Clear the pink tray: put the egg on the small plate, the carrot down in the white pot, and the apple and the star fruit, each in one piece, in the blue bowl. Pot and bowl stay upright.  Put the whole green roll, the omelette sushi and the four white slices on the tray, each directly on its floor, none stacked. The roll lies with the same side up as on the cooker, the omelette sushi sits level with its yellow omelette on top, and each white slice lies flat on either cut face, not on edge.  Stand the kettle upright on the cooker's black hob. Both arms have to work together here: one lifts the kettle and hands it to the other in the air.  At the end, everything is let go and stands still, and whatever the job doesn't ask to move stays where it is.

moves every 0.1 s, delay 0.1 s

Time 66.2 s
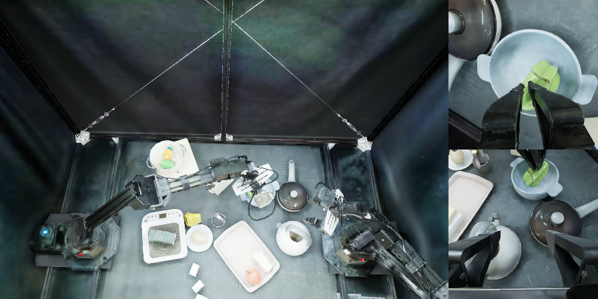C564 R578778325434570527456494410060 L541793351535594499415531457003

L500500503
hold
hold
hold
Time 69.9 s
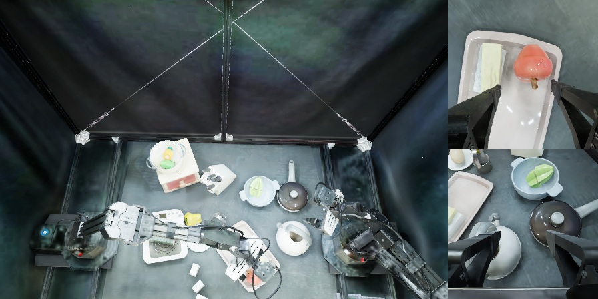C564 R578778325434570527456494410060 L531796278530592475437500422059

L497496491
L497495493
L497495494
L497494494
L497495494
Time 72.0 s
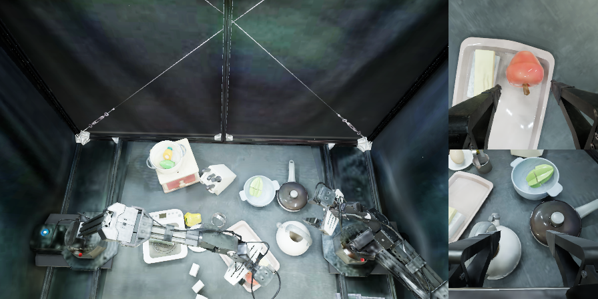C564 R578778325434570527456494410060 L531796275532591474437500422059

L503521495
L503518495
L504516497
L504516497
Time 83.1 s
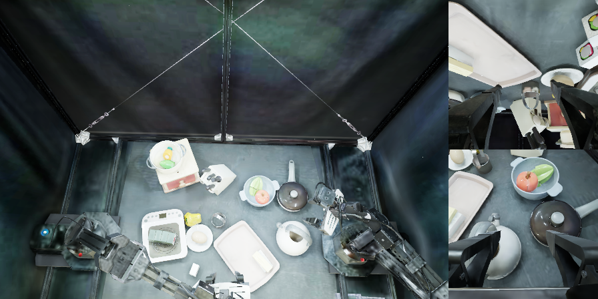C564 R578778325434570527456494410060 L507789272501586551400505493058

L481509456498496502500
L480509456498497503500
L481509457498497503500
L484507467499498502500
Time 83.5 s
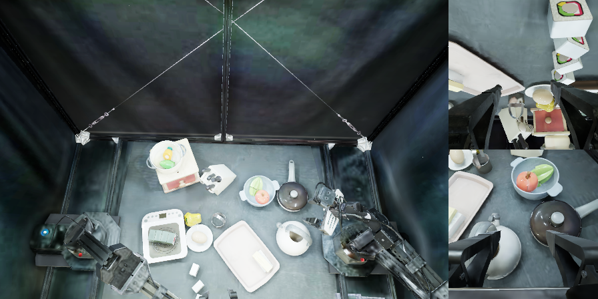C564 R578778325434570527456494410060 L502791260497587549401503488058

L486507471499498502500
L489506474
L489507477499499501500
L490505478498499501500
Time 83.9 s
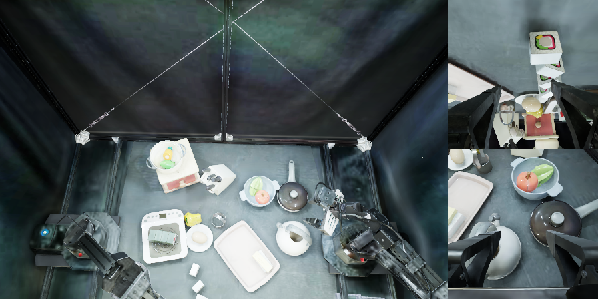C564 R578778325434570527456494410060 L499794251494587548401502484058

L491504481
L492503484
L493503486
L493502486499500501500
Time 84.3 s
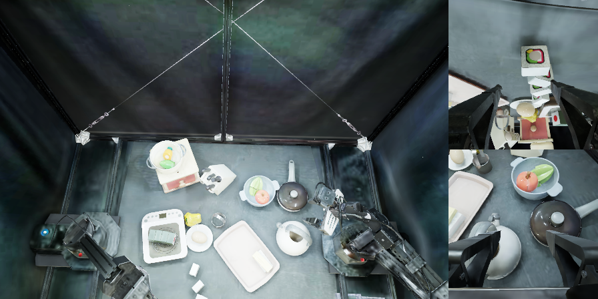C564 R578778325434570527456494410060 L497795247492588547402501482058

L494502487
L493502487
L494501488
L495500490
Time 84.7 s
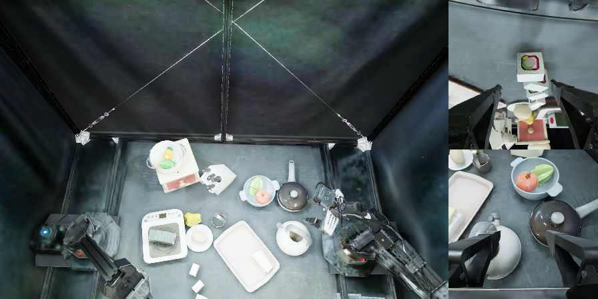C564 R578778325434570527456494410060 L495796244491588547402500481058

L496500492
L496500494
L496499494
L497499495
L497499495
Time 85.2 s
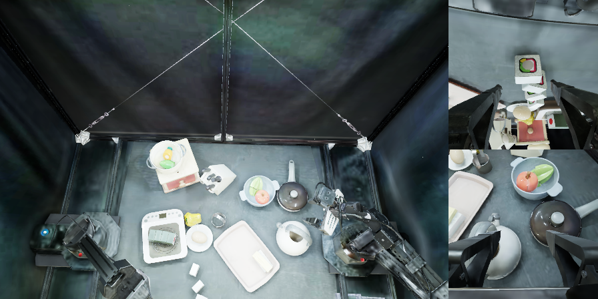C564 R578778325434570527456494410060 L495797244491588547402500482058

L498499496
hold
hold
hold
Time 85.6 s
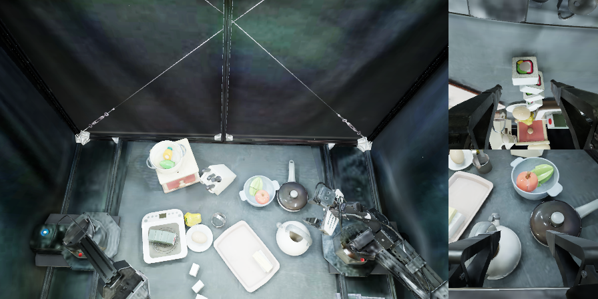C564 R578778325434570527456494410060 L494796242492588546402500482058

hold
L499508504
L499514508
L498516510
L499511510
L501505509
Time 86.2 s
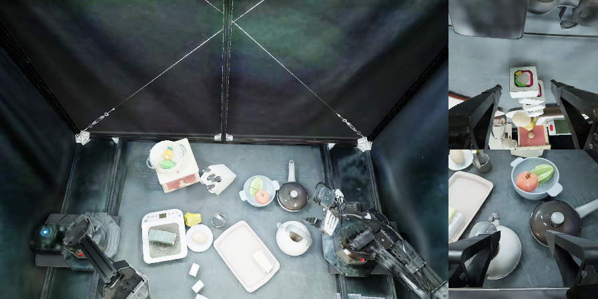C564 R578778325434570527456494410060 L493803244491588547401499484058

L501501510
L502500510
L502500509
L502501509499499499500
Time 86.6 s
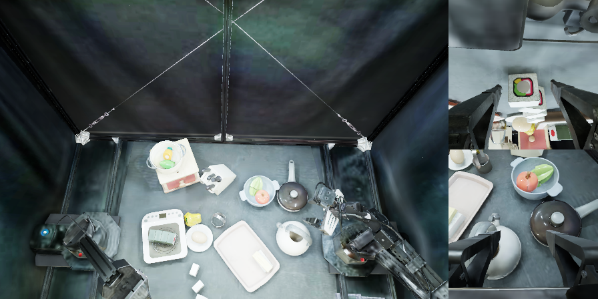C564 R578778325434570527456494410060 L493806245491588547401499484058

L501500509
L502497508
L502495506
L502493505
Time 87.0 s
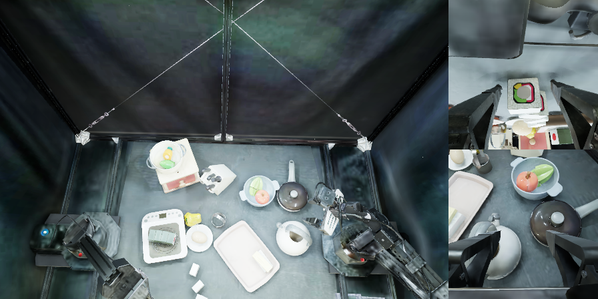C564 R578778325434570527456494410060 L493808246491588547401499484058

L502493505
L502493505
L502493505
L502495504
L501497503
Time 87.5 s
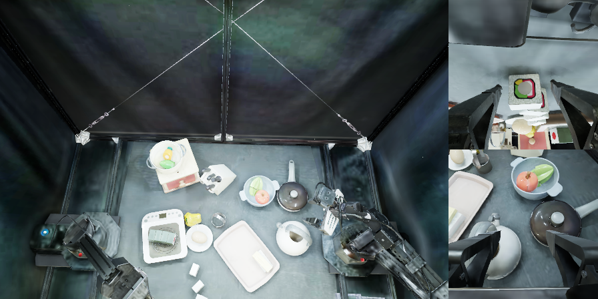C564 R578778325434570527456494410060 L493806247492588546401500483058

hold
hold
hold
hold
L500500500500501500460
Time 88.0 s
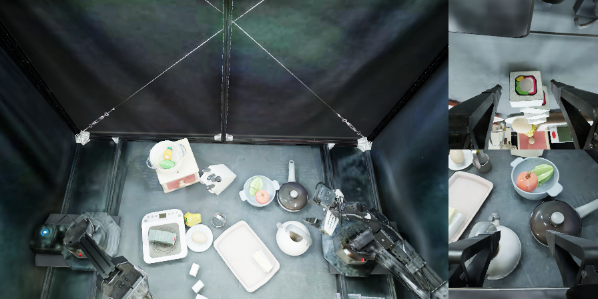C564 R578778325434570527456494410060 L493806248492588546401500483058

L500500500500501500460
L500500500501501501460
L500500500500500501465
L501500499500500500465
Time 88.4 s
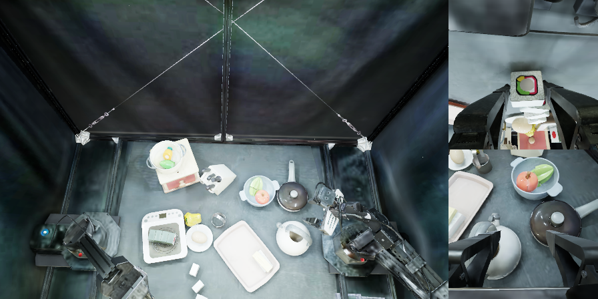C564 R578778325434570527456494410060 L493806248491588547401500483036

L502501499500500500465
L501488499500500499490
L500476500500499499490
L502472501497494493490
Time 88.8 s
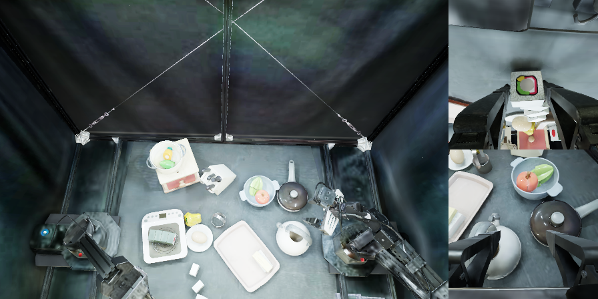C564 R578778325434570527456494410060 L493804248491588547402499482036

L504472502494489487490
L505479506493486485490
L505485511494485485490
L507488515494485484490
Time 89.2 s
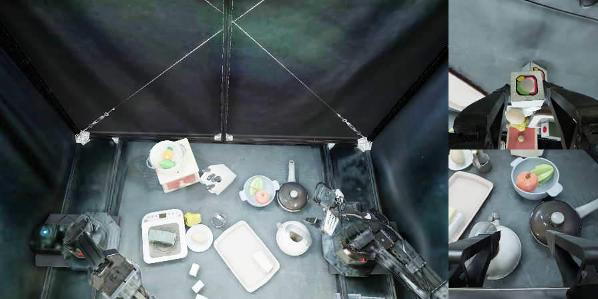C564 R578778325434570527456494410060 L494796248499591541405512470036

L507490516494485484490
L507492516494485484490
L508493517494485484490
L508495518494486485490
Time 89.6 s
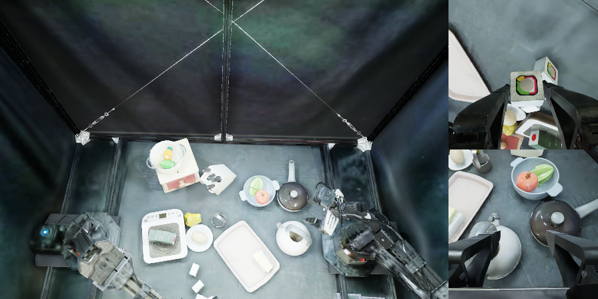C564 R578778325434570527456494410060 L497792253510593534417527451036

L508496518494486485490
L509498518494486484490
L509499518494486484490
L509499518494486484490
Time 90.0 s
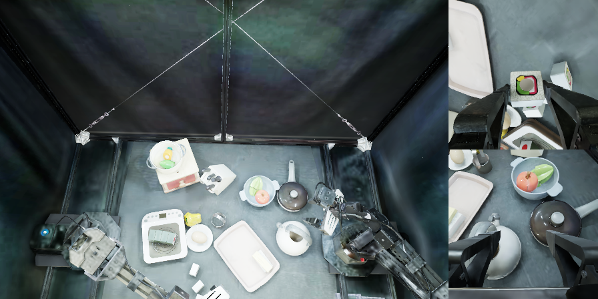C564 R578778325434570527456494410060 L500790259523593530434537435036

L508500518494485485490
L509500518494486485490
L508501519495486485490
L509502519495486485490
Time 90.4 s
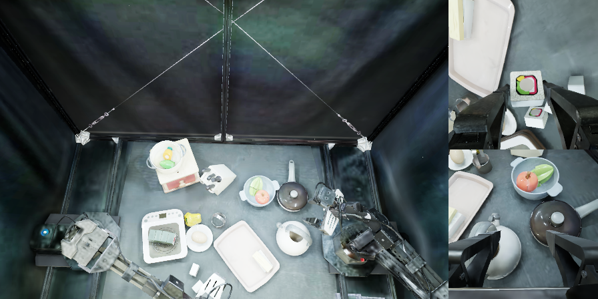C564 R578778325434570527456494410060 L504789265536589528455543421036

L509503519495486485490
L508503519495486485490
L508504519495486485490
L508504518495487484490
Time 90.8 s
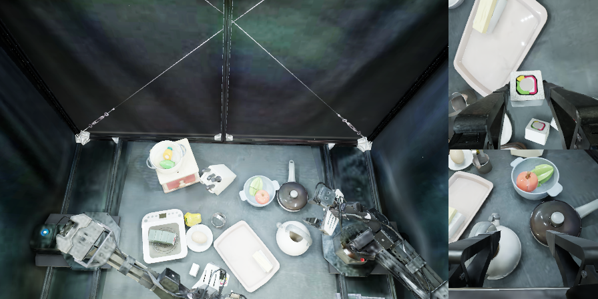C564 R578778325434570527456494410060 L507789271547583529480543412036

L508505519495487485490
L508505519495487485490
L508505519495487485490
L508507519496487486490
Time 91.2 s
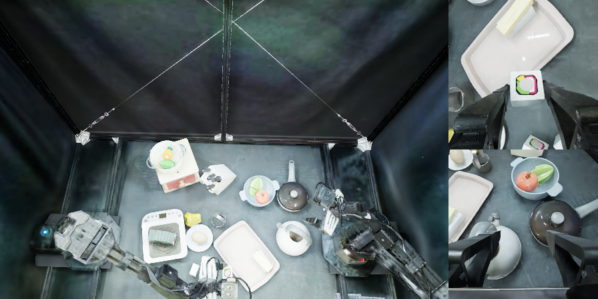C564 R578778325434570527456494410060 L511789277558575532505536407036

L508507519496487486490
L507509519496487486490
L507512520496487487490
L506516519497487487490
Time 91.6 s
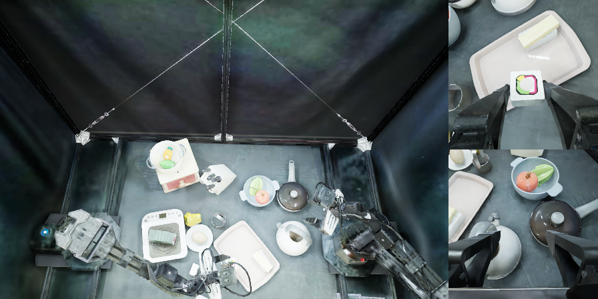C564 R578778325434570527456494410060 L514788282566565537528524407036

L506518519497487488490
L505520519497487488490
L504520519497486488490
L503523518498486488490
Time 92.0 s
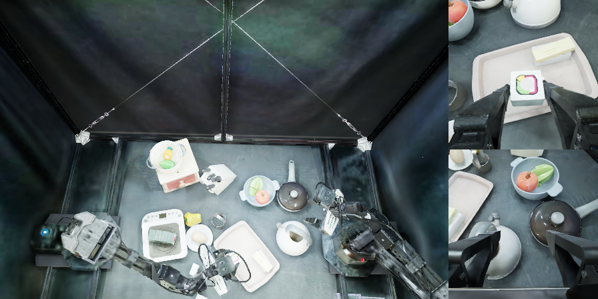C564 R578778325434570527456494410060 L518789288571555544548509413036

L503525515498486488490
L500522510500492494490
L499515505502497499490
L499510502
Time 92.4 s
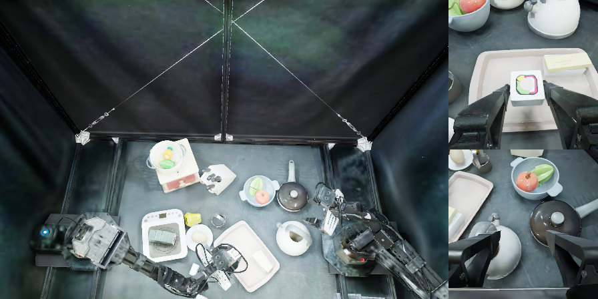C564 R578778325434570527456494410060 L519794292571548552560497420036

L499510501
L499509501
L499508501
L500514500
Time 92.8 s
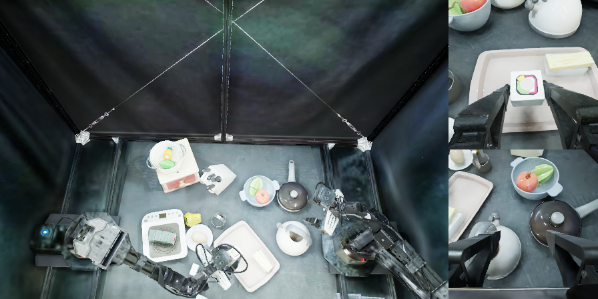C564 R578778325434570527456494410060 L519795292570547553561499420036

L501518500
L501518500
L501514500
L501513500
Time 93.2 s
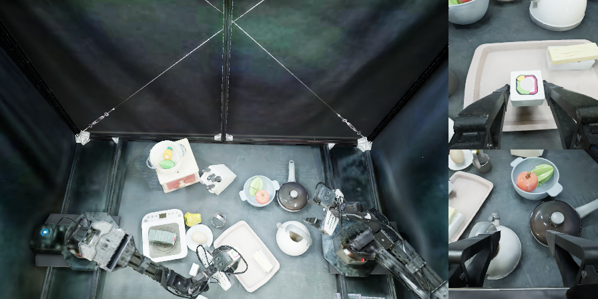C564 R578778325434570527456494410060 L519800292570548553561499421036

L501510500
L501509500
L501509500
L501510500
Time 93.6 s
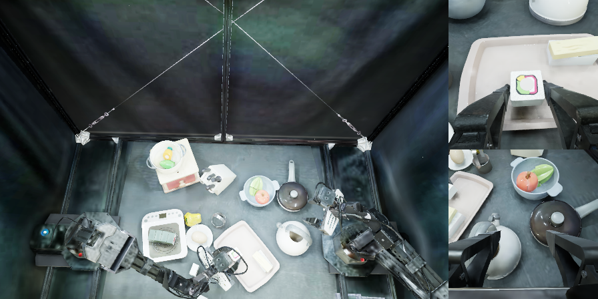C564 R578778325434570527456494410060 L519803292570547553561499420036

L501507500
L500504501
hold
L500502501
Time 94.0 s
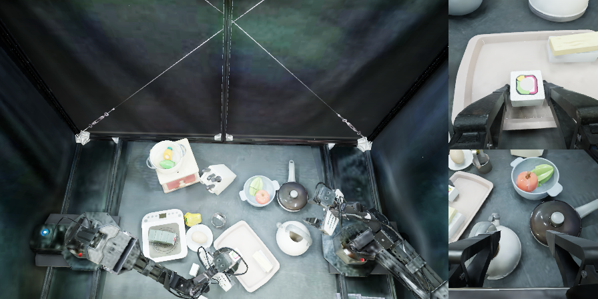C564 R578778325434570527456494410060 L520805292570547553561499420036

L499502501
L499502501
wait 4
L500500501500500500516
L500500501500500500516
L500500500500500500514
hold
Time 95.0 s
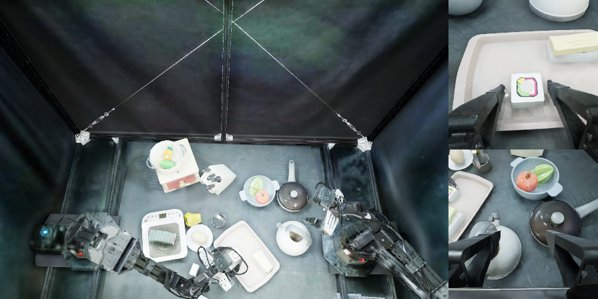C564 R578778325434570527456494410060 L520805292570547553561499420050

hold
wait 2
L500486500
L500471500
L494459492499496500500
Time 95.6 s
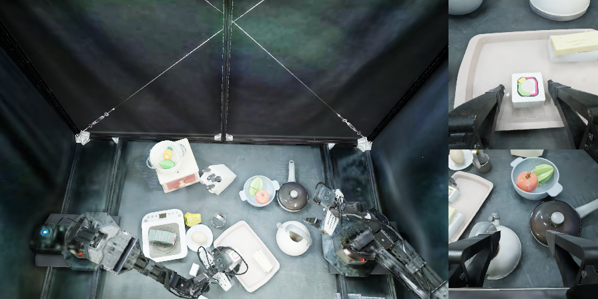C564 R578778325434570527456494410060 L519804292570548553561501420051

L489456483497492499500
L484468471496491499500
L481477463496492499500
L479485461496492500500
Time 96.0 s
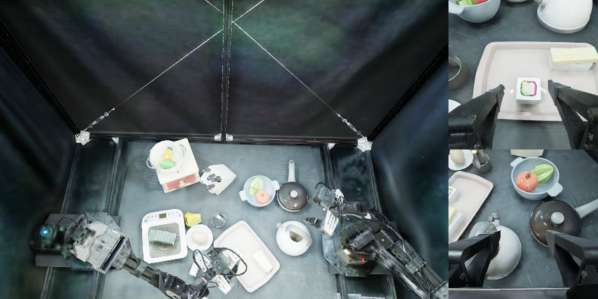C564 R578778325434570527456494410060 L515795289563550559568500427051

L479488463497491500500
L479491464497491501500
L478495464497491501500
L477499464497491502500
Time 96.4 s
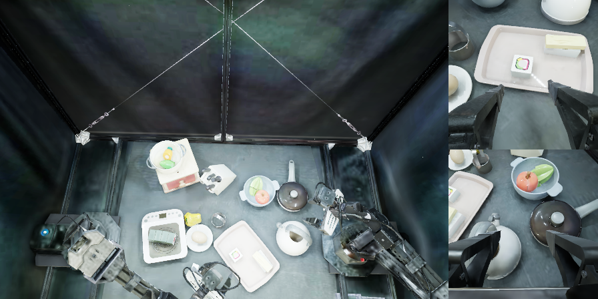C564 R578778325434570527456494410060 L508791278556552565577498436051

L477501463498491502500
L477502463498491502500
L476503464497491501500
L476504463497491501500
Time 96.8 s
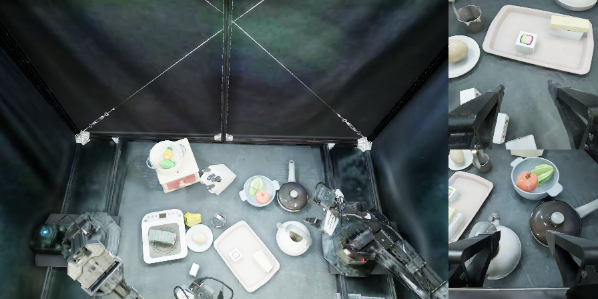C564 R578778325434570527456494410060 L500792267546555570584499446051

L477504465497491502500
L483502474498494501500
L486504478498495501500
L488505480498495500500
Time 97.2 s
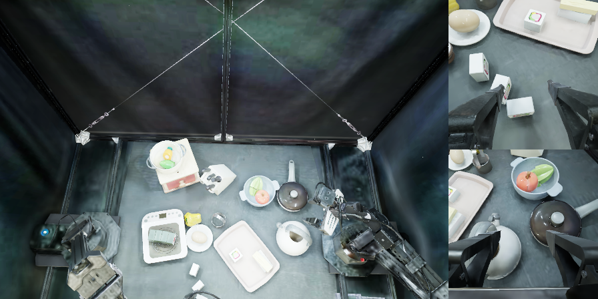C564 R578778325434570527456494410060 L493794258538558572589499455051

L488505481498496500500
L489504482499497500500
L491503484499498501500
L492502486499498501500
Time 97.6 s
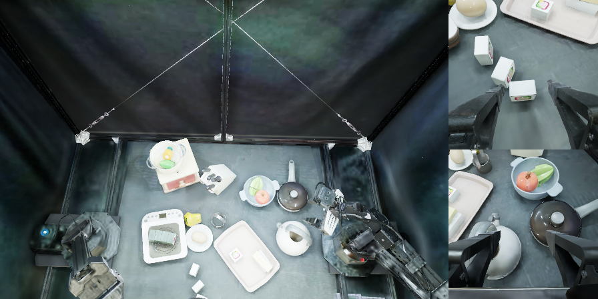C564 R578778325434570527456494410060 L490796253533559574592499460051

L493502487
L494501488499498500500
L494501487
L493501488499499500500
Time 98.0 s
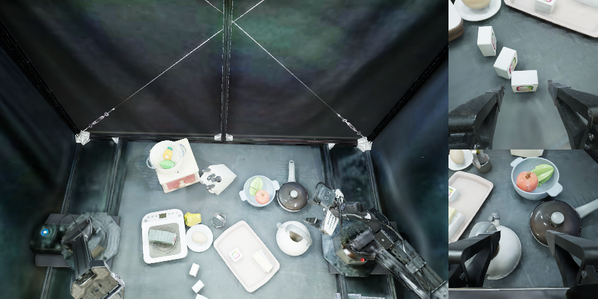C564 R578778325434570527456494410060 L488797251530560575593500463051

L495500490
L497499492
L498498494
L498498494
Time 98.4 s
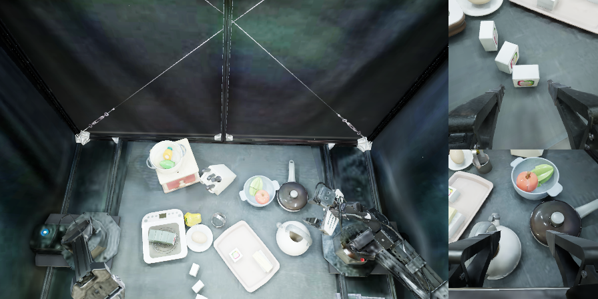C564 R578778325434570527456494410060 L487798250528560575593500464051

L498498494
L498498494
L499498495
L499498497
hold
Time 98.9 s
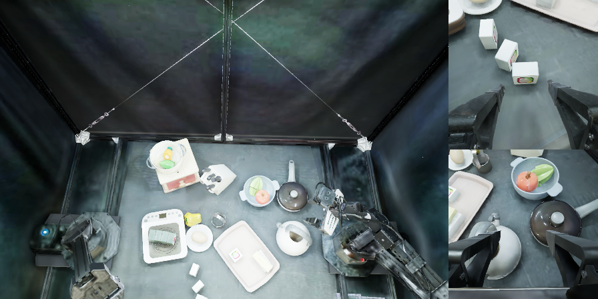C564 R578778325434570527456494410060 L487798248529560574593500464051

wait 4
L503506506500500499505
L505511511500500499505
L505515514
L505514517
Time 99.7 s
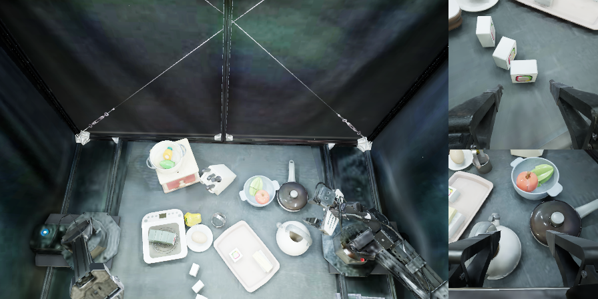C564 R578778325434570527456494410060 L487799248531561573593498463055

L505512517
L504511515
L503510514
L502511513
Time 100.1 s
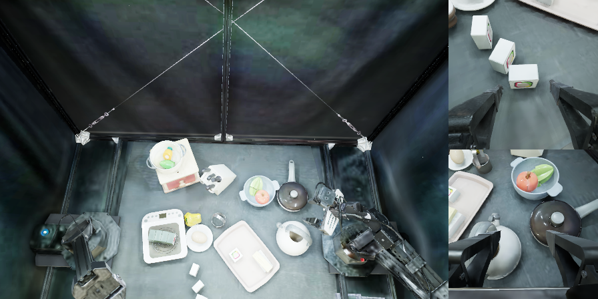C564 R578778325434570527456494410060 L488802251531561573593497463055

L502511513
L503511515
L502508512
L501506511
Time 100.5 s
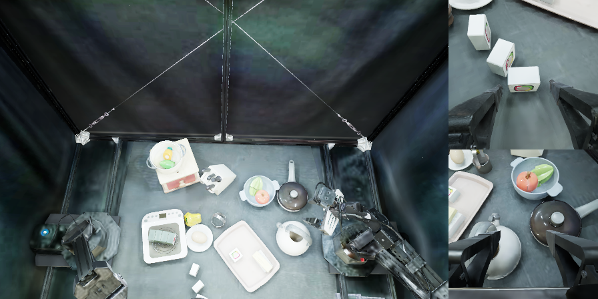C564 R578778325434570527456494410060 L489804253531561573593497463055

L500505508
L500505507
L500505507
L500504507
L500503507
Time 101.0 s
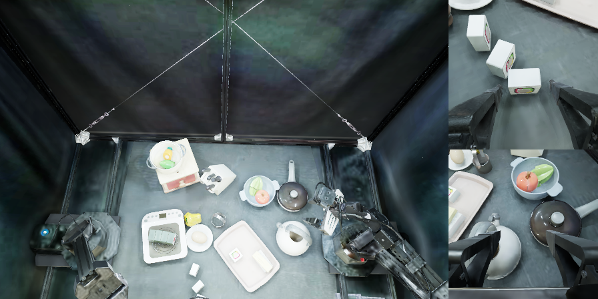C564 R578778325434570527456494410060 L489805254531561573593498463055

L500502505
L500501502
hold
hold
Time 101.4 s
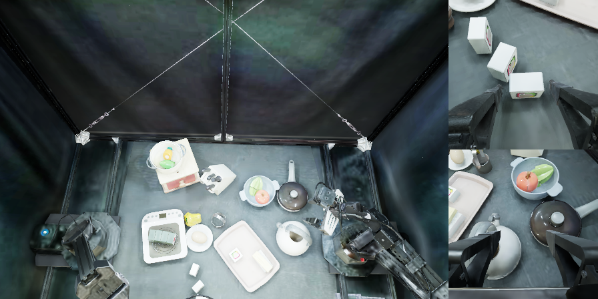C564 R578778325434570527456494410060 L489806255530560574593499463055

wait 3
L500500500500500500460
L500500500500500500460
L500500500500500500460
L500500500500500500465
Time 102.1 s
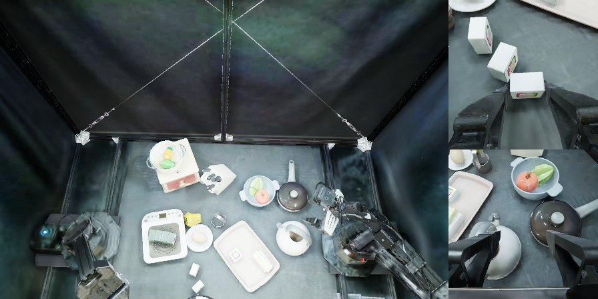C564 R578778325434570527456494410060 L489806255530560574593499463036

L500500500500500500465
L500500500500500500465
L500486500499499500490
L501472500498499500490
L506469502491495499490
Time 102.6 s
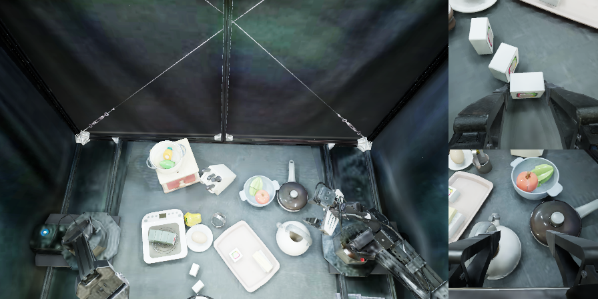C564 R578778325434570527456494410060 L489805256529560574593500464036

L512469503483491496490
L519475505480489495490
L523479506479488495490
L523482505478488495490
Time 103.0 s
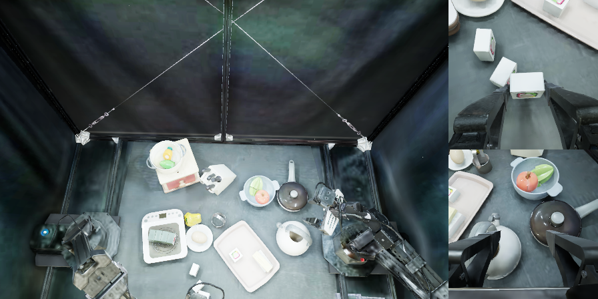C564 R578778325434570527456494410060 L492798258523571567596494474036

L524484504478488494490
L524484504478489494490
L525485504478489494490
L525484505478488494490
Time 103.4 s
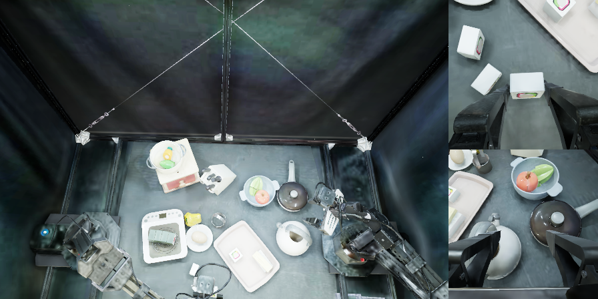C564 R578778325434570527456494410060 L500796262516585549599485493036

L526485505479488495490
L526485504479489494490
L526486504478489494490
L526485503478489494490
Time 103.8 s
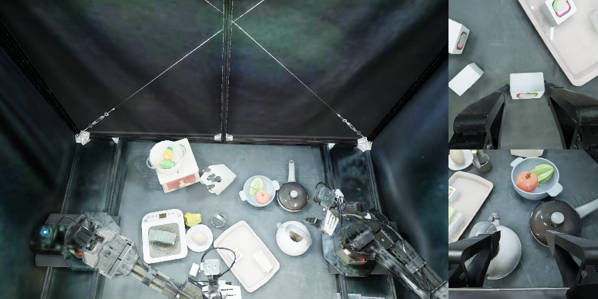C564 R578778325434570527456494410060 L506796265513593533598483510036

L527485504479489494490
L527485504479489493490
L528485503479490493490
L528486505479489493490
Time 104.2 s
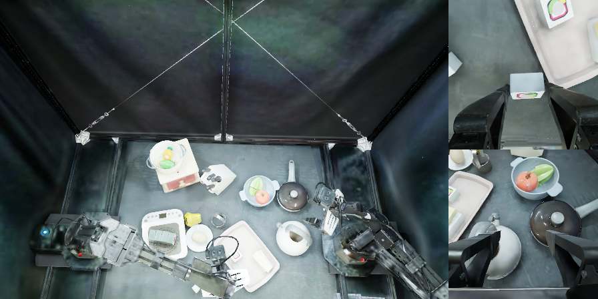C564 R578778325434570527456494410060 L513795268513598513595484528036

L528487505479489494490
L528489505479489494490
L527492504479489494490
L527497504479489495490
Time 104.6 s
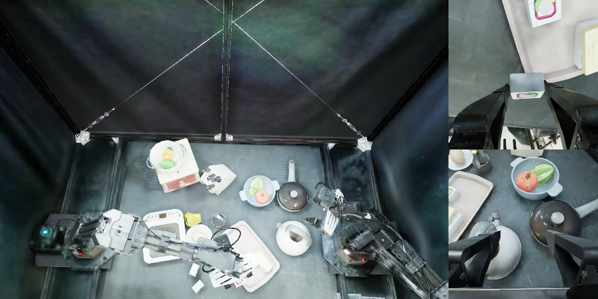C564 R578778325434570527456494410060 L521794271518598491589488544036

L527498505479489495490
L525503504479489495490
L523506502480489494490
L515504499487492496490
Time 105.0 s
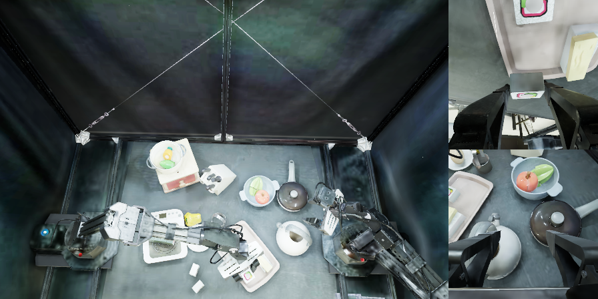C564 R578778325434570527456494410060 L529795274524593471582497558036

L507501498493496498490
L503497495497499499490
L502497495
L502497496
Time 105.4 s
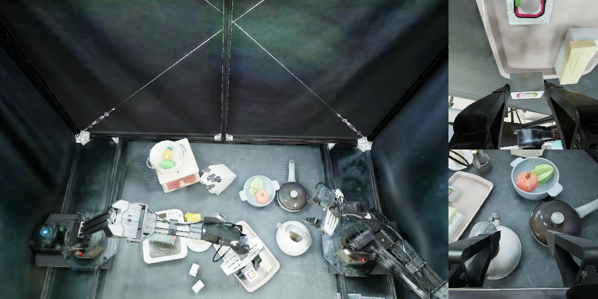C564 R578778325434570527456494410060 L531797274527590466578500562036

L502497496
L502506496
L502512497
L502516498
